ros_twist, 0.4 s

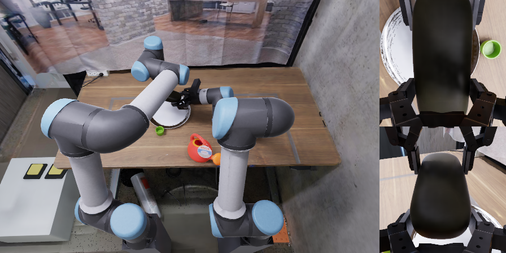R 596 88 176, 30 85 -43, 94 -33 0, 62. L 623 165 205, 0 0 -100, -94 35 1, 64. Camera -173 30 1054, 56 -1 -83, -2 -100 -1

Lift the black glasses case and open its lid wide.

right_twist: {linear: {x: -0.003, y: -0.001, z: -0.007}, angular: {x: 0.06, y: 0.16, z: 0.00}}
right_gripper: {position: 0.022}
left_twist: {linear: {x: -0.009, y: 0.002, z: 0.015}, angular: {x: -0.17, y: -0.47, z: 0.02}}
left_gripper: {position: 0.024}
